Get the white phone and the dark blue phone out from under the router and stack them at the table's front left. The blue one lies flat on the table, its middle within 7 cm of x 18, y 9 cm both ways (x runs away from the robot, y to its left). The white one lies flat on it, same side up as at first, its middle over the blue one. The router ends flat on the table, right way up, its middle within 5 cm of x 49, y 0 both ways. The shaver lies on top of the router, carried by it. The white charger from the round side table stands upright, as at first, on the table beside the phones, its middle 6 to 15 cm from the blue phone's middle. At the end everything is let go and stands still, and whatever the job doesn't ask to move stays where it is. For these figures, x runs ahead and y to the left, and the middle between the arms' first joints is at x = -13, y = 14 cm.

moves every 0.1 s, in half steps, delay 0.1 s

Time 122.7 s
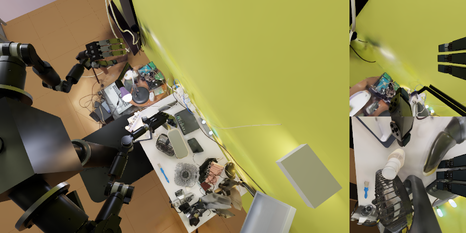C575 R469808308512580441402502482109e416735217 L400746418565563542554422532114e322745365

R524490515499498502500
R524490515
R522490514501498503500
R523490512
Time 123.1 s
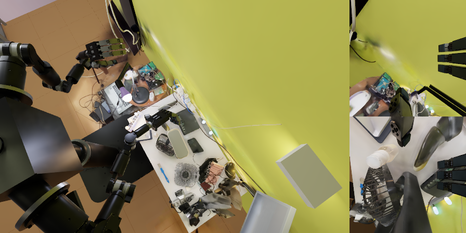C575 R473806311512580441402500480108e418734220 L400746418565563542554422532114e322745365

R522490514
R515492509
R515496507499498502487
R521494511498498503487
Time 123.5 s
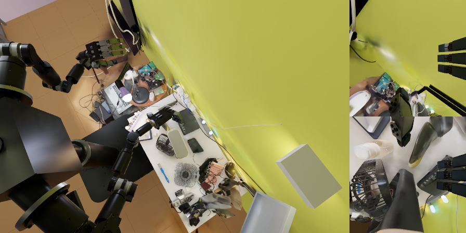C575 R477804314512580441402500479093e421733222 L400746418565563542554422532114e322745365

R523494512
R523492512501498503500e522498506
R526492511e524498507
R526494511501498503500
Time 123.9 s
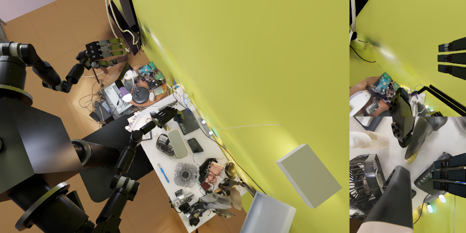C575 R483803316511580441402497479094e424732224 L400746418565563542554422532114e322745365

R526494511
R524494510499498502500
R524494510
R525498513501498503500
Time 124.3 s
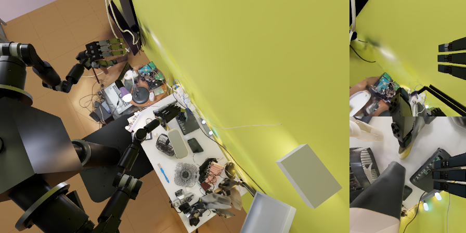C575 R488801318512579440403497476094e428730227 L400746418565563542554422532114e322745365

R526498511500498504500
R526498511
R526498511499498502500
R527498510
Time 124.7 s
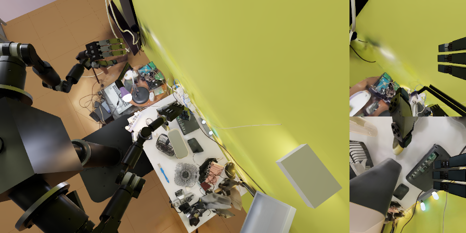C575 R494801321511579440403494475094e432728231 L400746418565563542554422532114e322745365

R526498511498498503500
R526498511
R514510508
R504522500
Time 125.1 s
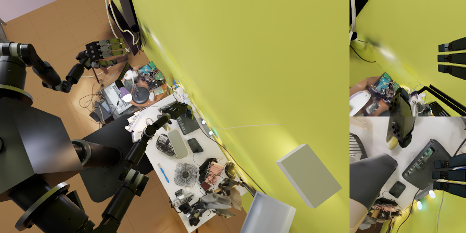C575 R498801323510579439404492475094e436725234 L400746418565563542554422532114e322745365

R504516498
R503514499
R500518500
R494510491499500502500
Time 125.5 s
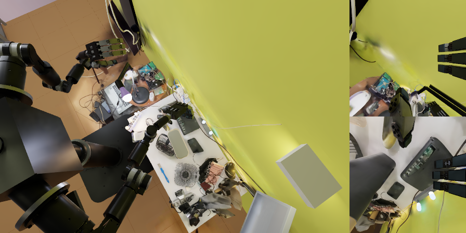C575 R499804323511579439404494474094e439725234 L400746418565563542554422532114e322745365

R488502481498502503500
R484500481498502503500
R483500482497502505500
R484502483499502506500
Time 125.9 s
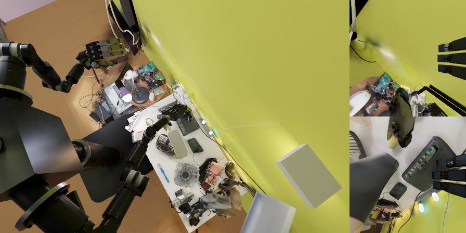C575 R497805319510577438404492474094e436726232 L400746418565563542554422532114e322745365

R488502488
R491502492
R493502493499502502500
R496490495
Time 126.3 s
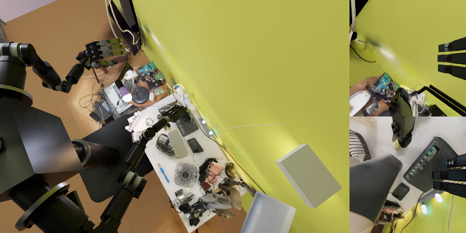C575 R495804317508577437404490475094e432727231 L400746418565563542554422532114e322745365

R498478499
R497474501
R497472501
R497472501e489500498
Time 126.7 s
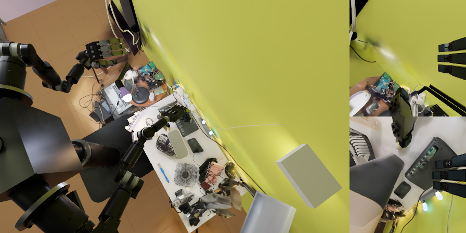C575 R495800316507577437404489476094e429727232 L400746418565563542554422532114e322745365

R496486502e498504496
hold
hold
hold
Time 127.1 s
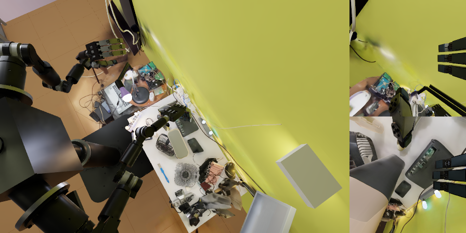C575 R494798317507577437404489476094e428727231 L400746418565563542554422532114e322745365

hold
R488504500501498494490
R477508500504496490490
R476510497502496489500
R475508499502496489500
R475508499500494488500
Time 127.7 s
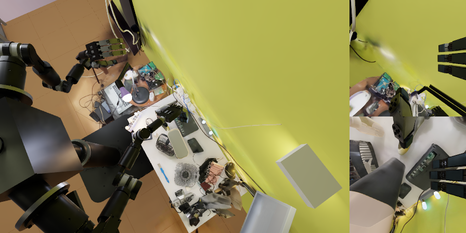C575 R489799317513578439404496474083e427730227 L400746418565563542554422532114e322745365

R475510499502494489500
R477508500502496489500
R478508498502496489490
R477508500501496491490
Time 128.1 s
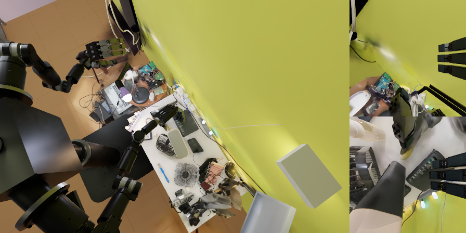C575 R483801317521579442404503471071e426733222 L400746418565563542554422532114e322745365

R479508499501498491500
R481504500502498492500
R484504499502496492500
R484506499501498494500
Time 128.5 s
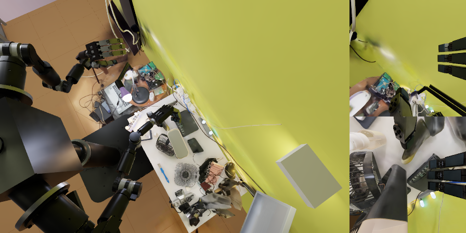C575 R479802317526578444405509469072e426735220 L400746418565563542554422532114e322745365

R486504501500498493500
R487504502501498494500
R490504501
R491502499500498496500
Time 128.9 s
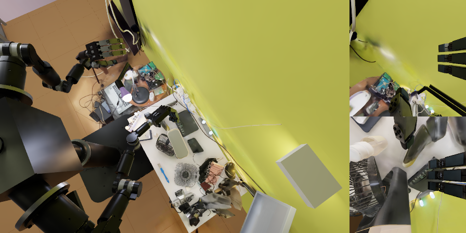C575 R476804317530577444406513468072e425735219 L400746418565563542554422532114e322745365

R490502501
R490502501500498496500
R493502500
R496502500
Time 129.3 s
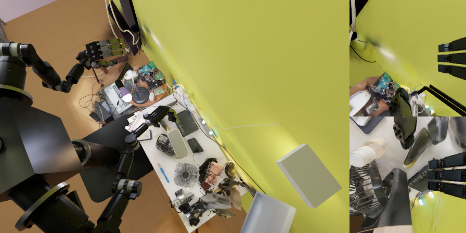C575 R475804317533577445407516467072e425736219 L400746418565563542554422532114e322745365

R494502501501500498500
R493500500
R496500500501500498500
R496502500502500497500
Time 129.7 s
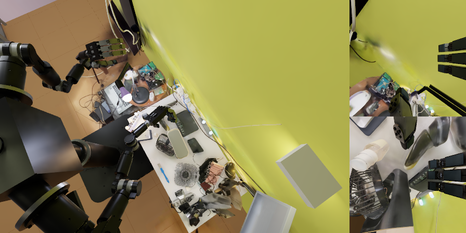C575 R473804317533577445407517467072e425736219 L400746418565563542554422532114e322745365

R494500501
R494500501
R494502501499498497500
R496502500
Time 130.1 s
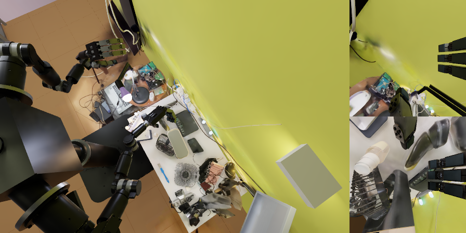C575 R472805317535577446407518467072e424736219 L400746418565563542554422532114e322745365

R497500501
R496500502
R494500501501500498500
R496502500
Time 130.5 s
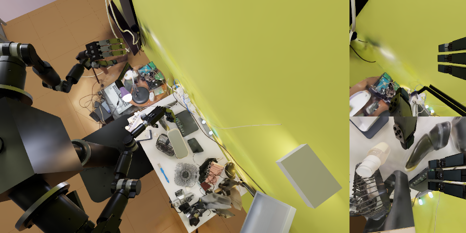C575 R471805317536576446408519467072e424736219 L400746418565563542554422532114e322745365

R496502500501498498500
hold
hold
hold
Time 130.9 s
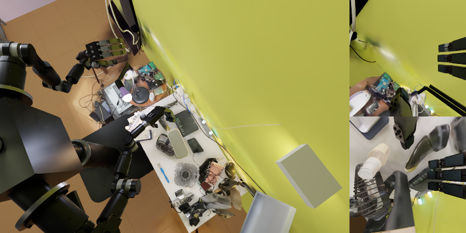C575 R471805317537576447408520466072e424735220 L400746418565563542554422532114e322745365

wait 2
R499512502
R501524503
R502526504503500499500
R502524504
R503524502
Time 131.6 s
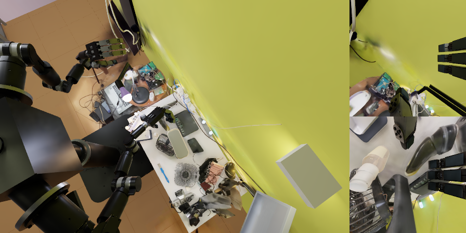C575 R471812317536577448408520467072e425734222 L400746418565563542554422532114e322745365

R502524504503498499500
R502512504
R509502508498500499486
R512500515500500500486
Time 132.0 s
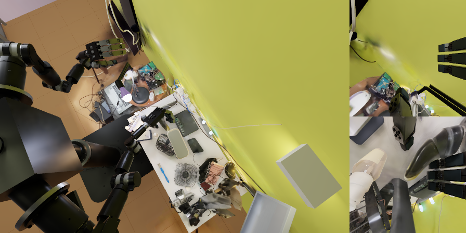C575 R471815318536578449408520466064e425732226 L400746418565563542554422532114e322745365

R507496511500500500475
R502498504500500500472
hold
hold
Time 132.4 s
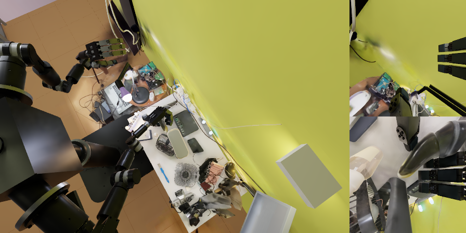C575 R472815320536578449408520467030e425730229 L400746418565563542554422532114e322745365

hold
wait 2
R500488500
R500476500
R499476497
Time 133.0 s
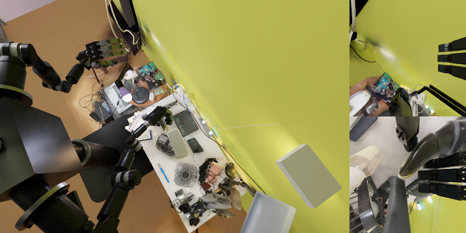C575 R473811320537578449408522466030e425732226 L400746418565563542554422532114e322745365

R500482500
R501484498
R499476497
R498474499
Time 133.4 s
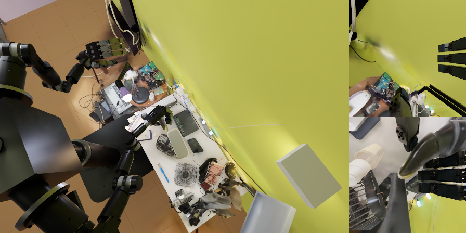C575 R473806320537578449408521466030e426734222 L400746418565563542554422532114e322745365

R498480499
R498492499
hold
hold
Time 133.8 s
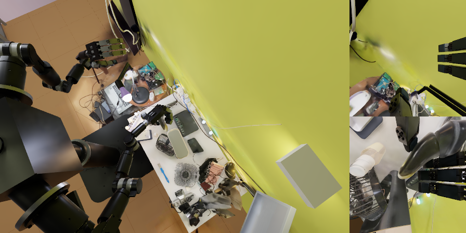C575 R472804320536578449408521467030e426735220 L400746418565563542554422532114e322745365

hold
R513500501498498499500 L500500500500500500460
R525500501497498498500 L500500500500500500460
R528502501496498500500 L500498500500500500496e469500504
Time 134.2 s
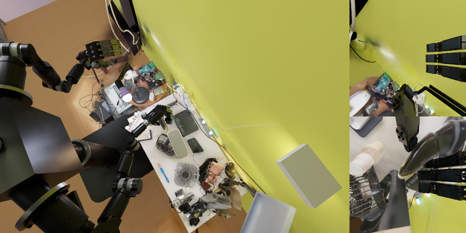C575 R474804320537577448409521465030e426735220 L400746418565563542554422532073e322745365

R527502502496498500500 L500500500500500500489e456500506
R528502503496498500500
R528500503497498498500
R529500502497500498500 Le463498507
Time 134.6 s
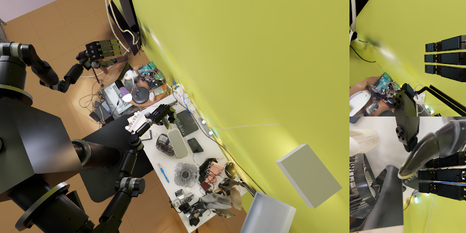C575 R480804320538575447409520464030e429735221 L400746418565563542554422532065e318745365

R529500502494500499500 Le457498509
R516500501
R515500502498498499500
R525502501
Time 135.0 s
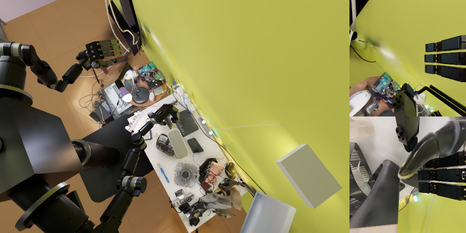C575 R485805321539573444409520462030e432734223 L400746418565563542554423533065e314745366

R528502501496498500500
R528500501 Le480498506
R529500502497498498500 Le482498506
R529500502
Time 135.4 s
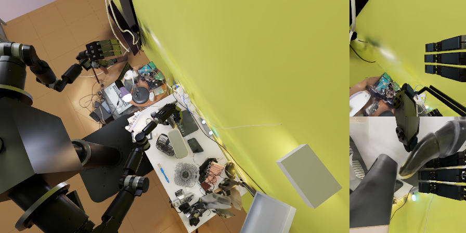C575 R491805321540572443410519461030e436733224 L400746418565563543554422532065e313745367

R528500501496498500500
R528502501494498499500
R528502501
R529500502497498498500
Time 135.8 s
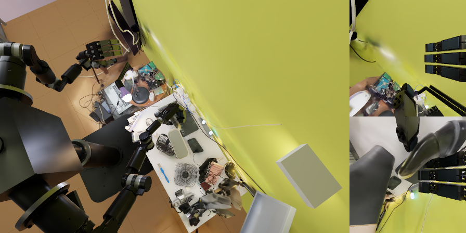C575 R497806321542569441411519459030e439731226 L400746418565563542554422533065e312745367

R529500499494498499500
R529500499
R526502500498498499500
R529500499495496497500
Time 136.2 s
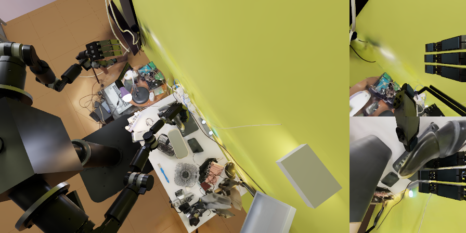C575 R503806321543568440411518457030e442730228 L400746418565563542554422533065e312745367

R529500499494498499500
R528500501
R519500500498498499500
R512500500
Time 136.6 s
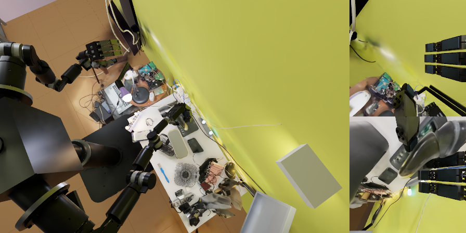C575 R508806321544565439412518456030e445728230 L400746418565563542554422533065e312745367

R504510500
R503518499
R502514501
R502508501
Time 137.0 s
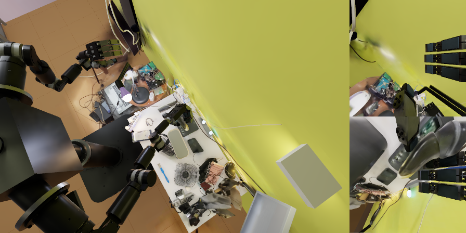C575 R509809320544565438412517455030e446727232 L400746418565563542554422532065e312745367

R499504502498500499509
R499500502498500499509
hold
hold
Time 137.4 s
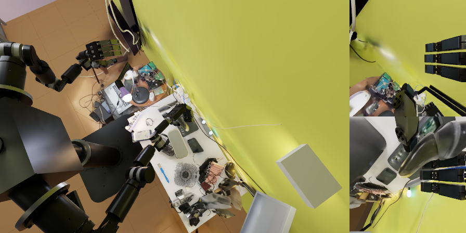C575 R509809320545564438412518455038e445725234 L400746418565563542554422532065e312745367

hold
R500498500500500500512
R500498500500500500512
R500496500502500501510
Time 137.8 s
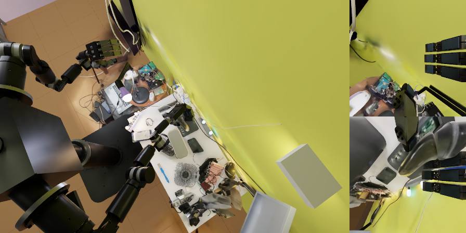C575 R509809321546564438413519455049e445725234 L400746418565563542554422532065e312745367

R501494498500500500508
R494490494500500500514
R486486492500500500513
R487482494502502504507
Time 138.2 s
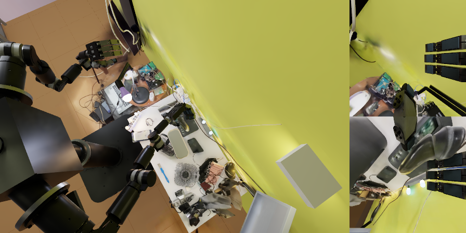C575 R508807321547564438413519454069e446727231 L400746418565563542554422532065e312745367

R493484493
R493484496
R495490497
R498490499502502501508
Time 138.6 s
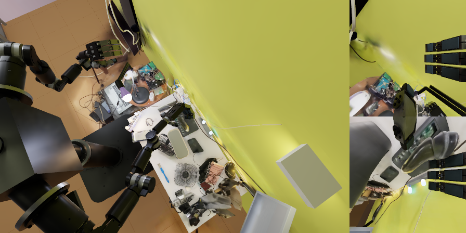C575 R506803320545565438413518455074e443730227 L400746418565563542554422532065e312745367

R497488501502502501508
R496486500
R497488498502502501500
R497490501
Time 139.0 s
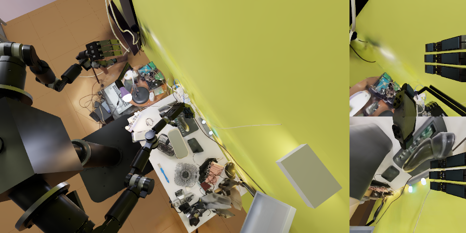C575 R505801320544565438412518456081e442731226 L400746418565563542554422532065e312745367

R497490501
R498490499501502503500
R498492499
R500494500
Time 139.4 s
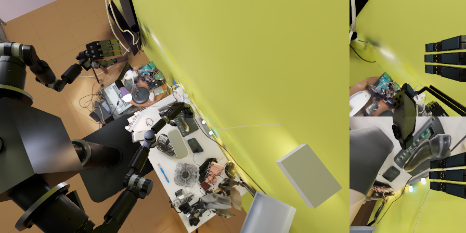C575 R504799320542566438411517457081e440731226 L400746418565563542554422532065e312745367

R500492500
R501492498
R499494497
R501494498502502501500
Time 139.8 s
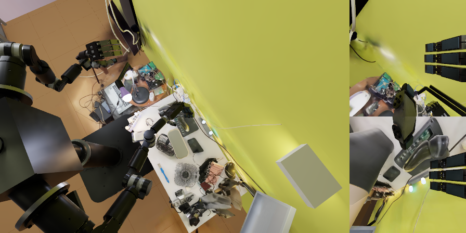C575 R504798320542566438411517457081e439731226 L400746418565563542554422532065e312745367

R501494498
R501494498
R501496498
R501496498
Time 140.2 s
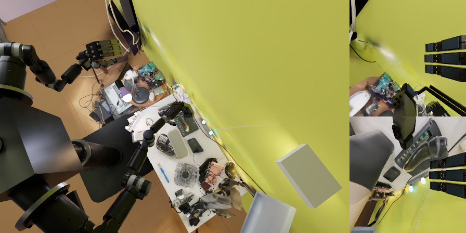C575 R503797320541567439411516458081e438732226 L400746418565563542554422532065e312745367

R501494498
R503494499
R503494499502502501500
R501494498
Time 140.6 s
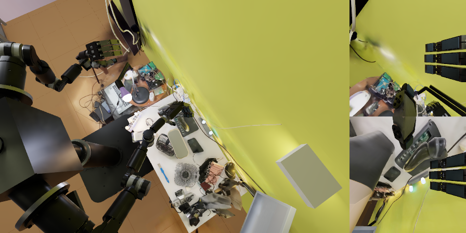C575 R503796320541568439411516458081e437732226 L400746418565563542554422532065e312745367

R501494498
R504496498
R504498498
R504498498
